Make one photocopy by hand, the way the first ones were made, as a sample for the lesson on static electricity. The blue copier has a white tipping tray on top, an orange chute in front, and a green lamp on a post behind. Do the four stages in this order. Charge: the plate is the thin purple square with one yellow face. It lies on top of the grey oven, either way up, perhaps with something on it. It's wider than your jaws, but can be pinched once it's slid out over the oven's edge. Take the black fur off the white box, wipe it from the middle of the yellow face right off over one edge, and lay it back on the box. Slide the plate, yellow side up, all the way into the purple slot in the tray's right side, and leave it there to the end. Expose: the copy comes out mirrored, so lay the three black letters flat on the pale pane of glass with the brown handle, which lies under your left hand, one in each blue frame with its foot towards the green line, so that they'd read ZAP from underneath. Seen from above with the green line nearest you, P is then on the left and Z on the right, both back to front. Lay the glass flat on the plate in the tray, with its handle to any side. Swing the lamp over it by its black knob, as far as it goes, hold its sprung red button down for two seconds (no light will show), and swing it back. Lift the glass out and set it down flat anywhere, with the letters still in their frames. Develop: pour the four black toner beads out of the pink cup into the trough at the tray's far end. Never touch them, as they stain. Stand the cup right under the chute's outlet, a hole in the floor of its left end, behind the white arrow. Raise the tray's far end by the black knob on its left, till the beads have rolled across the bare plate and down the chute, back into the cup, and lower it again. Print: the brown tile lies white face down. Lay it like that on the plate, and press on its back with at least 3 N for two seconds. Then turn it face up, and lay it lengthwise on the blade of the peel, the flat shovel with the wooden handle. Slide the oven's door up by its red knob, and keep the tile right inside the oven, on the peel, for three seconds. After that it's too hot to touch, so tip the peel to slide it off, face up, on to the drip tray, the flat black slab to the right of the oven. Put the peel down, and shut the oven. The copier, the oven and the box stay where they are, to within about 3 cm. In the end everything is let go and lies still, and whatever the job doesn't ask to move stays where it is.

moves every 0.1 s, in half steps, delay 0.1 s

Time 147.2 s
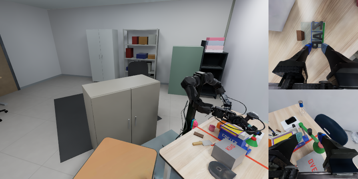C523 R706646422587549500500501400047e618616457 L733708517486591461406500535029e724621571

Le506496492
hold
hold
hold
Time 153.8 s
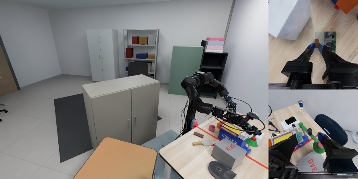C523 R706646422587549500500501400047e618616457 L741703508480582447407500536012e726622564

L503444495497496501490
L507440493497492501490
L510442492497490501490
L515442493498488499490
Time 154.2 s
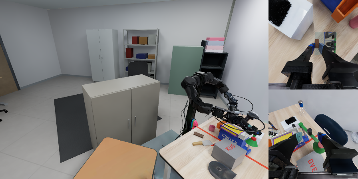C523 R706646422587549500500501400047e618616457 L742693507481582446405499531012e727616569

L516440491498488499490
L512438486496486499490
L507438483496484499490
L499442477498482499490
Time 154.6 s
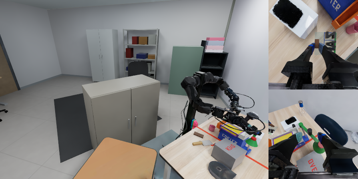C523 R706646422587549500500501400047e618616457 L744683506487582444402499521012e728610573

L493446471498482499490
L483450464497482501490
L479454464497480501490
L474458460496480499490
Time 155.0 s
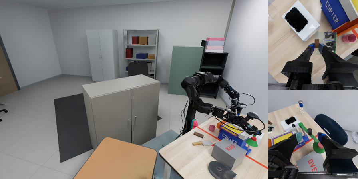C523 R706646422587549500500501400047e618616457 L742674501497583444400499505012e728607575

L472460459497482501490
L472460459497482501490
L472458456496480499490
L468460456497482501490
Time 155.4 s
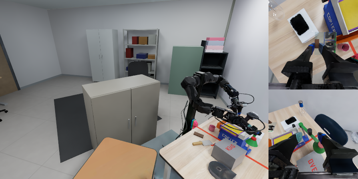C523 R706646422587549500500501400047e618616457 L739668494507583444401501489012e728607573

L468460456497482501490
L468462456496482502490
L465464456496482502490
L465474456497484501490
